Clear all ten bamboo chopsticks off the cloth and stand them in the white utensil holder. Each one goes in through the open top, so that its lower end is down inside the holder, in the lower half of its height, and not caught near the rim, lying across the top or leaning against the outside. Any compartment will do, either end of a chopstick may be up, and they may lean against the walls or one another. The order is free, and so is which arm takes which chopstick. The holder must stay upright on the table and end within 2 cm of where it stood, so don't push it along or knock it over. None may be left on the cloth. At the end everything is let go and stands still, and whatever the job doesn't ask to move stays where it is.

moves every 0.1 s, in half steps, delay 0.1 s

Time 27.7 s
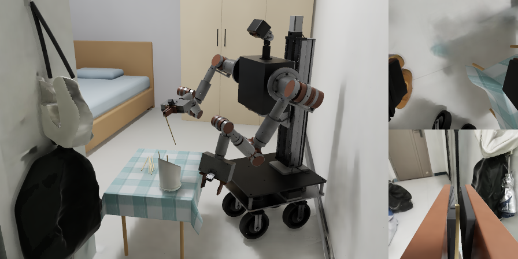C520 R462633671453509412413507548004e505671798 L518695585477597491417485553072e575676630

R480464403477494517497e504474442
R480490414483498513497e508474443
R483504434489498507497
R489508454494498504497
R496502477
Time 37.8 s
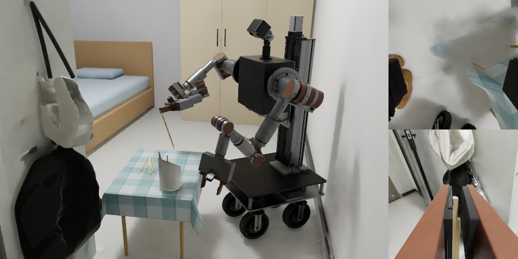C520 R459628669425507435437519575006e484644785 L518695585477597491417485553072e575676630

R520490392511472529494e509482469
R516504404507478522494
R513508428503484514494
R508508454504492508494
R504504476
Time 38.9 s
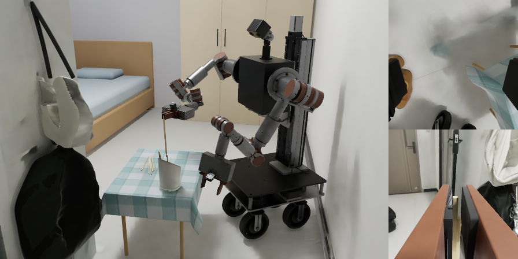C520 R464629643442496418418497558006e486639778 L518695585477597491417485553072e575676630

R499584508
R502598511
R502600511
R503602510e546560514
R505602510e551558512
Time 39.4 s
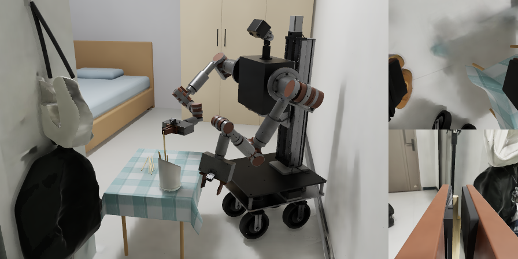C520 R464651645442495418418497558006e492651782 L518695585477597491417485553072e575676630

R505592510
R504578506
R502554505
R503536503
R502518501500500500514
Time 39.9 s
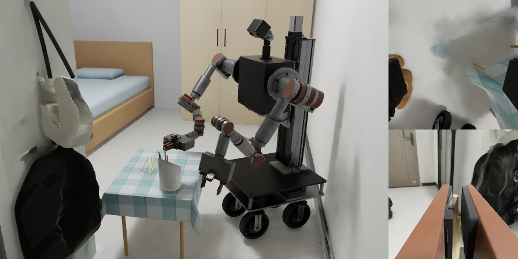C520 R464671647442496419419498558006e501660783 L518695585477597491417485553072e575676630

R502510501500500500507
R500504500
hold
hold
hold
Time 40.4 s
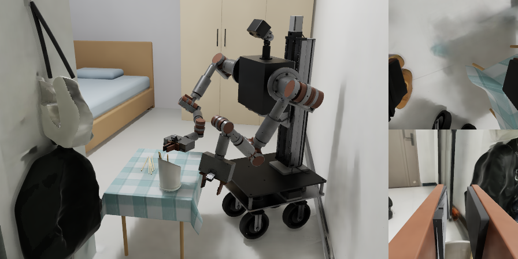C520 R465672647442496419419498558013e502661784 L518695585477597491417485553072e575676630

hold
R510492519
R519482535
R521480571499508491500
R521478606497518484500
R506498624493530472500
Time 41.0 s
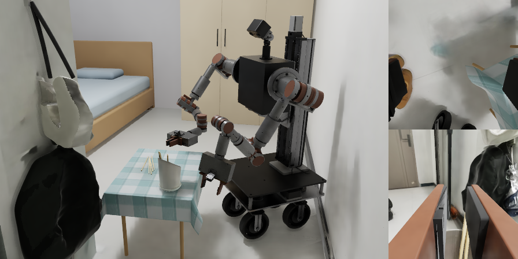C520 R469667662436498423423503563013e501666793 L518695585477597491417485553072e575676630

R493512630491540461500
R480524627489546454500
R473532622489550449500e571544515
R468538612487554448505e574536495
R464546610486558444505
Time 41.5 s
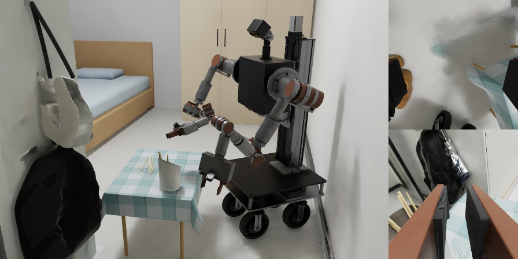C520 R463673693415522453461533586015e511675801 L518695585477597491417485553072e575676630

R462548603486558444506
R462550599486558444505
R458554598485560441506
R456554592485560441500
R455558590486558444505
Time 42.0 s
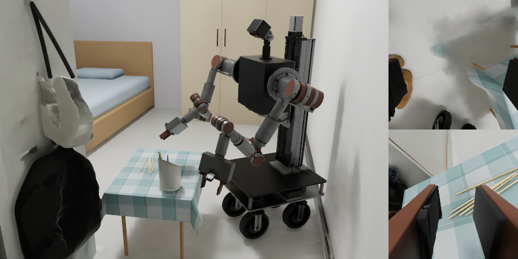C520 R452687721424565495534546582026e520676792 L518695585477597491417485553072e575676630

R453560589486558446500
R451568589487558447500
R450572584487556448500e439468486
R452578580487550453500e434470501
R450582580490546458500
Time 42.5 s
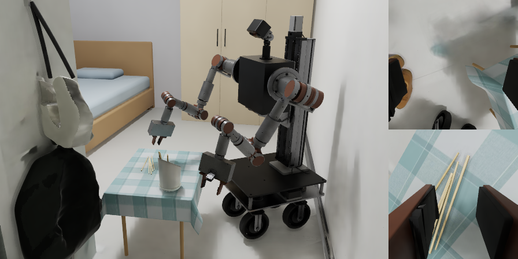C520 R438708747474595515590518540030e511669785 L518695585477597491417485553072e575676630

R460586562493536466500
R469580544494526475500
R485562524497514486500
R491544512499506496500
R499524504
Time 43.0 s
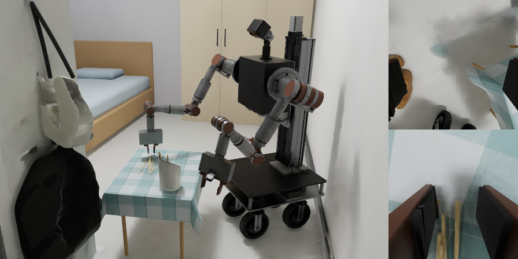C520 R432727757496599514598501520030e501664786 L518695585477597491417485553072e575676630

R501506503
hold
hold
hold
hold
R503502497499500497489
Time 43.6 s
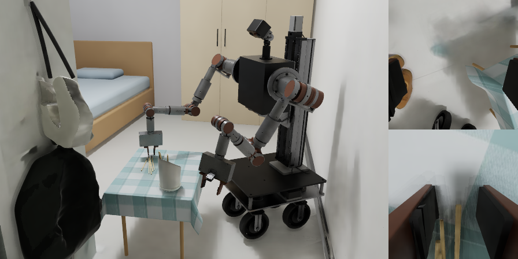C520 R432728757497599514598501520030e501664786 L518695585477597491417485553072e575676630

R506506496499502497489
R503506497
R503504499
hold
hold
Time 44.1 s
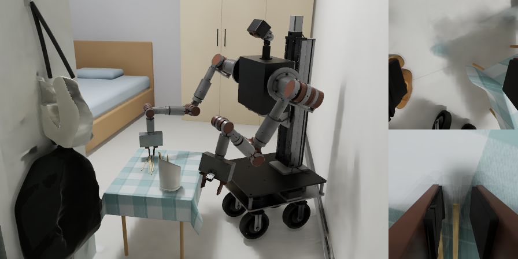C520 R432729757498599513598500519020e501664786 L518695585477597491417485553072e575676630

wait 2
R500502500
R500504500
R502504501
R502504501
R502504501
R500504500
R500504500
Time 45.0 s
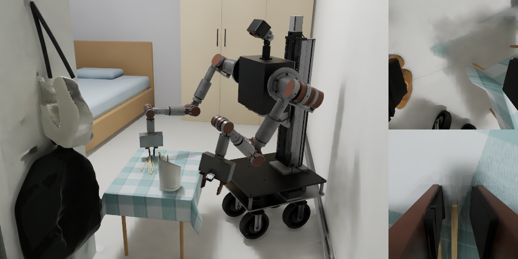C520 R433730757498599513598500519020e501664786 L518695585477597491417485553072e575676630

R500504500
R500504500
R500500500
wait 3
R500500500500500500481
R500500500500500500481
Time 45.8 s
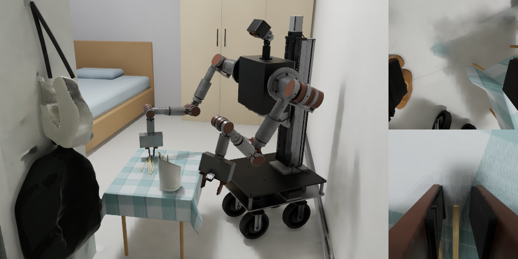C520 R432730757497599513598501518004e501665786 L518695585477597491417485553072e575676630

hold
hold
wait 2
R501480496499498502497
R503460492
R504430476504488512497
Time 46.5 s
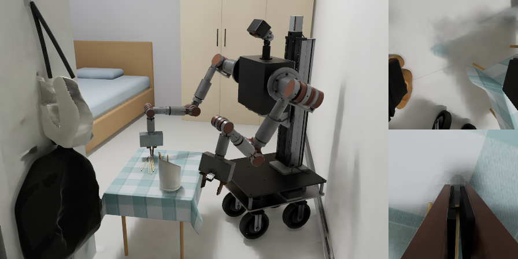C520 R433727756497599513598500519004e502665786 L518695585477597491417485553072e575676630

R506406460506476524497
R510396444505468532497
R511392440508462537497
R513394435509456539497
R514400433510454542497
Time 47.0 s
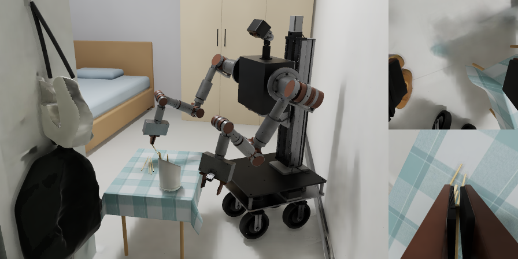C520 R435701744468594514586523545004e507666784 L518695585477597491417485553072e575676630

R514402433511452546497
R515402429510450548497
R518406428509448550497
R516406427511446551497e480506537
R518410426513448552497e470500540
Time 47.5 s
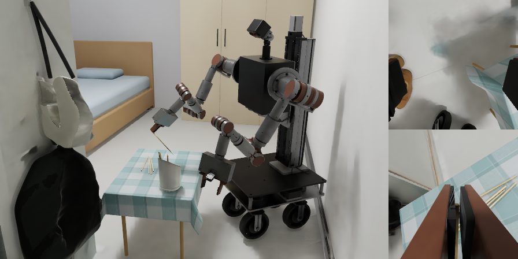C520 R440675725427568497539546580004e508669788 L518695585477597491417485553072e575676630

R517410423511446553497
R519414420511446551497
R519416420511448551497
R522418416512450549497
R523420415512452549497
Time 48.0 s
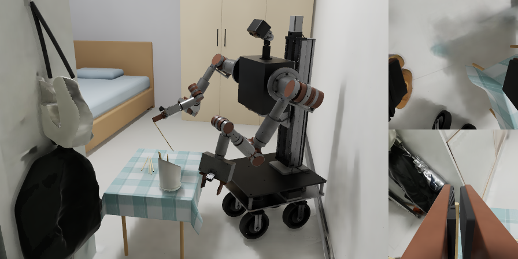C520 R445651703413530460473540588004e498667798 L518695585477597491417485553072e575676630

R523422408511454546497
R523428406510456544497
R524432398509460539497
R525438396509464535497
R530448389507472528497
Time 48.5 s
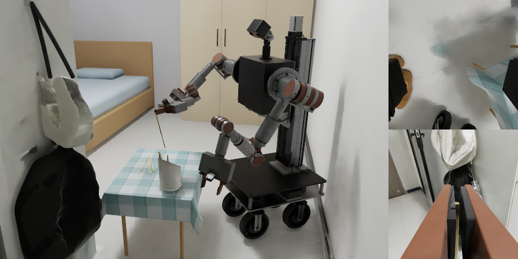C520 R453630673434500425426508566004e486655798 L518695585477597491417485553072e575676630

R529460385505480521497e509468429
R530476394501488509497e534486419
R524492411
R520502433
R516502455
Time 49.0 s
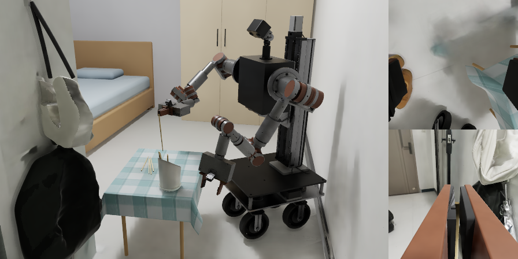C520 R459626649441497419419500559004e489649783 L518695585477597491417485553072e575676630

R506504479
R502500494
hold
hold
R500516500
R500532500
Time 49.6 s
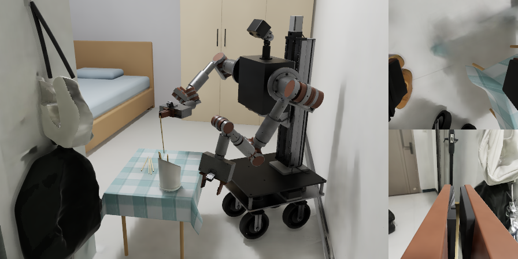C520 R460627645441496419419500559004e493650780 L518695585477597491417485553072e575676630

R501562503
R502582505
R505598508
R507604509
R507608509
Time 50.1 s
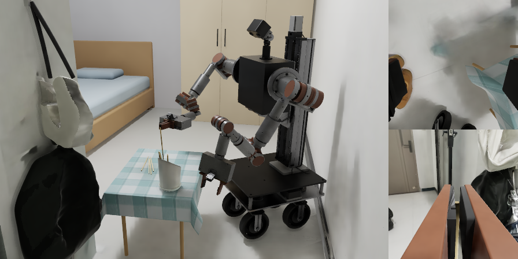C520 R460645646441496419419500559004e499658782 L518695585477597491417485553072e575676630

R507606509
R505588508e555540507
R505576508e550530503
R504556506
R503534503
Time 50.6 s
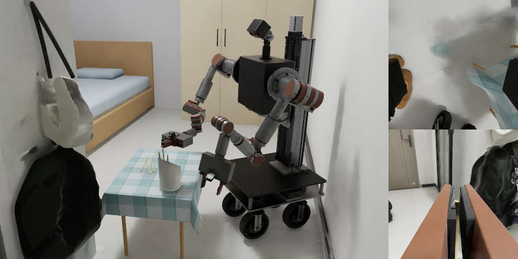C520 R462671649441497419419500559004e511668785 L518695585477597491417485553072e575676630

R502516501500500500514
R502508501500500500509
hold
hold
hold
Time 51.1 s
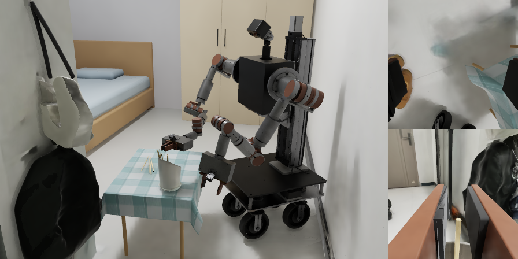C520 R462672649441497419419500559013e513669785 L518695585477597491417485553072e575676630

hold
R511490517
R519482535
R521482576496510492500
R522480608493522483500
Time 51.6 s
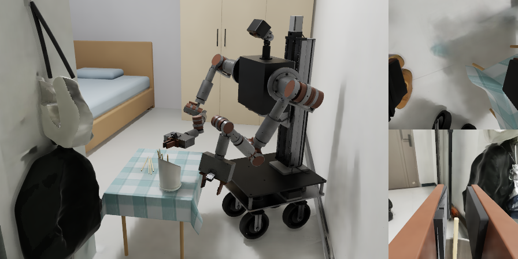C520 R465668657438496422422503562013e515673791 L518695585477597491417485553072e575676630

R508500624490534469500
R492514629485544460500
R480528625483550453500
R473534616480554450500
R466540611479560448506
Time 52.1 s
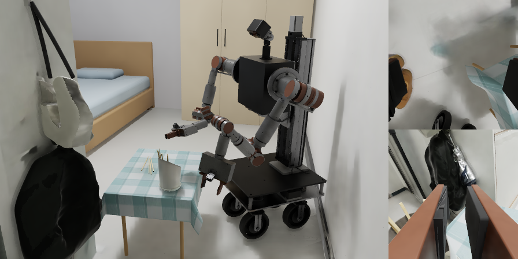C520 R461672691413517453462536585013e529680798 L518695585477597491417485553072e575676630

R464544606479560446506
R461546601478562443506
R459548596477564445500e492472435
R458552591478564443505e458466440
R451546589479562446500
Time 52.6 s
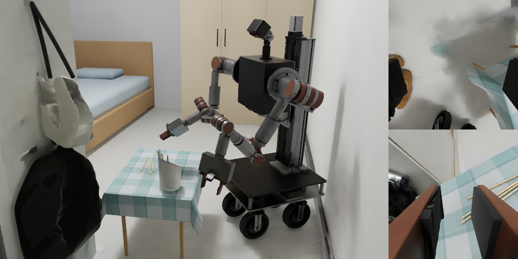C520 R450686719420560499539553576025e537676784 L518695585477597491417485553072e575676630

R452554587477564445505
R452560585477564445500e418458462
R451564582479562448500e395462485
R443564581481558453500
R446576578482554455500
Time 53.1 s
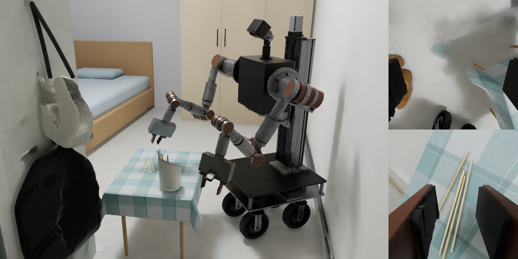C520 R439702740461590518589532532029e521667775 L518695585477597491417485553072e575676630

R449584575484550456500e396462522
R459584562487540465500e407470534
R465580549490530475500
R482564527495516485500
R491544514498506493500
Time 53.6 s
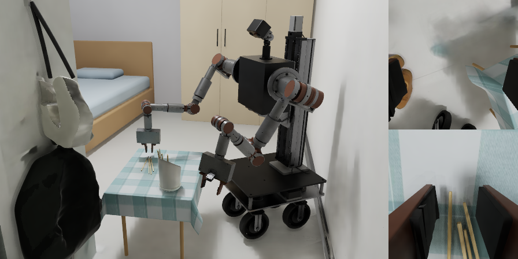C520 R428725757500599514600501492029e500658778 L518695585477597491417485553072e575676630

R497522503
R499506502
R500500500
hold
hold
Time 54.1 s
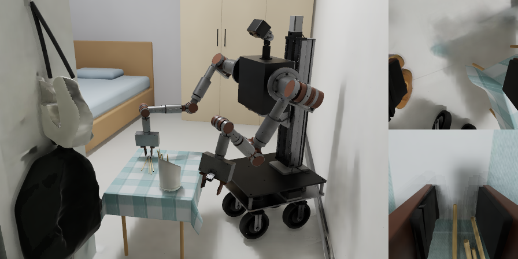C520 R428728756501599513600500492029e497657779 L518695585477597491417485553072e575676630

R499500504502500501483
R498502506502500501483
R499502504500500500494
R499502504
hold
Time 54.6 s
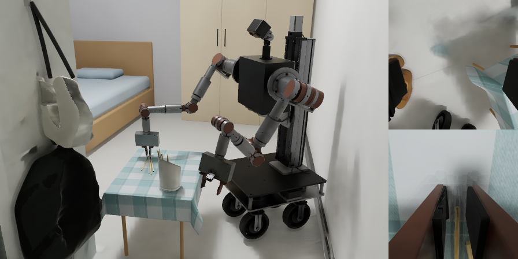C520 R427728757501599513600500491014e497657780 L518695585477597491417485553072e575676630

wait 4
R500502500500498500500
R500504500
R502504501
hold
R502504501
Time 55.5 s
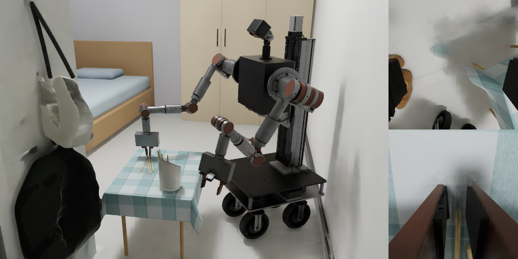C520 R428729758501599514600500492013e497658780 L518695585477597491417485553072e575676630

R502504501
R500504500
hold
R500504500
R500504500
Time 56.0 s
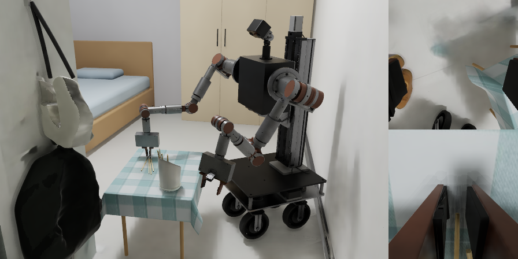C520 R428730758501599514600500492013e497658780 L518695585477597491417485553072e575676630

R500504500
R500504500
R500504500
R500500500
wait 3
R500498500
R501496498
R500498494
R499498491
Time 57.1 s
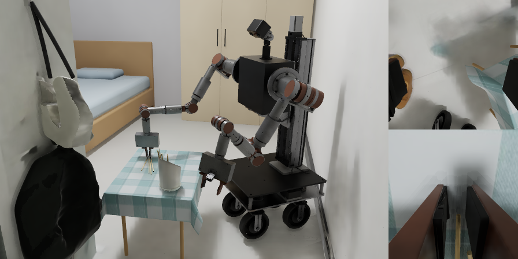C520 R428730758501599514600500492013e497658780 L518695585477597491417485553072e575676630

R499500491
R500500489
R500500494500500500487
R499502496500500500487
hold
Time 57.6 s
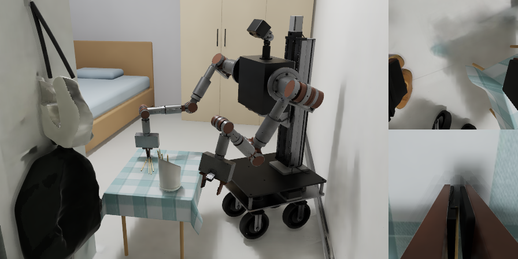C520 R428730756501599514600500492004e497657779 L518695585477597491417485553072e575676630

hold
hold
hold
R500476500
R501454498501498503497
R502420490503486514497
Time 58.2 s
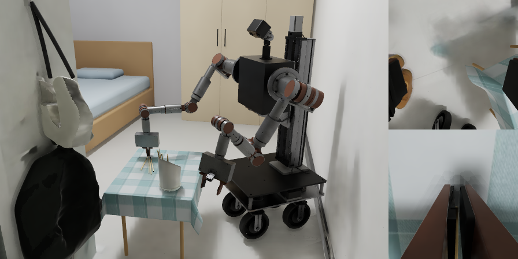C520 R427726755501599514600500492004e498657778 L518695585477597491417485553072e575676630

R505392481508476520497
R510382467509470527497
R511380459510464531497
R515382448513460535497e518516509
R515384442514458539497e507512515
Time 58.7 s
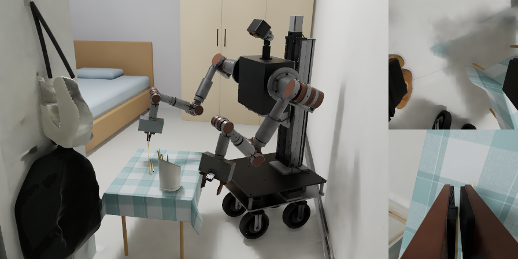C520 R429697748474595519596523519004e505660776 L518695585477597491417485553072e575676630

R517388436517452542497
R521392431516450544497
R524396423518448545497
R524404422518448545497
R526406418517448547497e477498523
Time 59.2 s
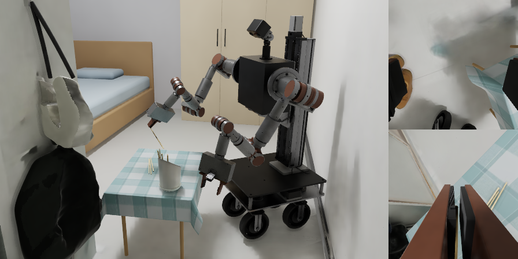C520 R435669729432573510561548562004e507663779 L518695585477597491417485553072e575676630

R529410415517446547497e469494527
R529412408519446547497
R532418405519446547497
R533426403518448545497
R534428402517448547497
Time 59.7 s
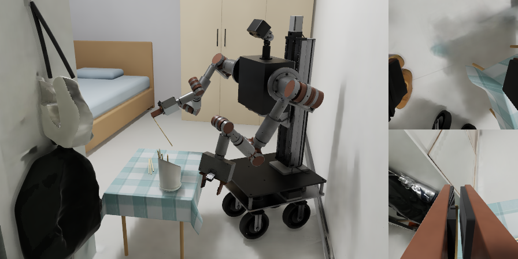C520 R444643702410533473492548587004e499660785 L518695585477597491417485553072e575676630

R538434397518450545497
R537440392516452544497
R538448390515454542497
R538458388516458538497
R541468381515460535497
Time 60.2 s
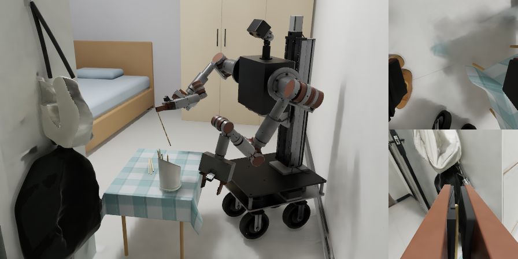C520 R454629675421507439442524578004e491654787 L518695585477597491417485553072e575676630

R542476379513464535497
R539488393509472527497e507474462
R534500406508478520497e517484459
R525506430506486513497
R516506455504492508497
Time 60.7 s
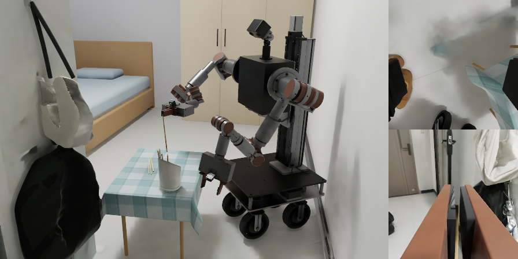C520 R464626646440496420420500560004e489646779 L518695585477597491417485553072e575676630

R510502478
R504500495
hold
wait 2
R500518500
R502534501
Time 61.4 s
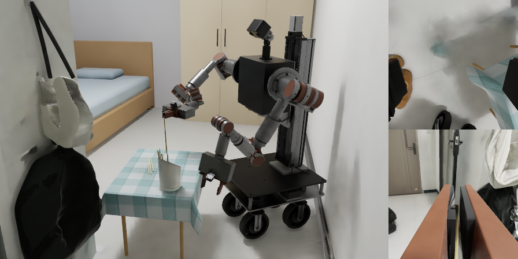C520 R465626642442495418418497558004e491645777 L518695585477597491417485553072e575676630

R503564503
R502582505
R504596508
R505602510
R505606510
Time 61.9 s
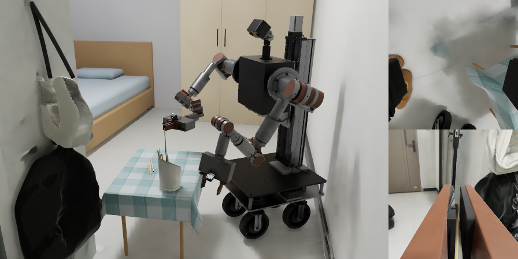C520 R465648644442495418418497558004e498655780 L518695585477597491417485553072e575676630

R505606510
R505590510
R503576510e542532507
R502554505e530522505
R502538505
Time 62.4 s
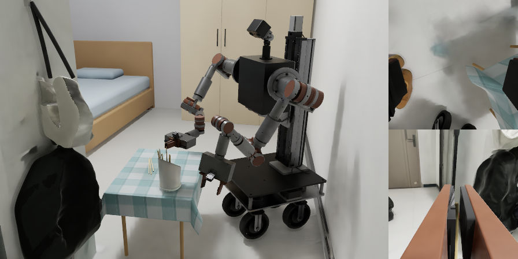C520 R466671646442496418418496558004e507664783 L518695585477597491417485553072e575676630

R501518503500500500514
R502508501500500500509
hold
hold
hold
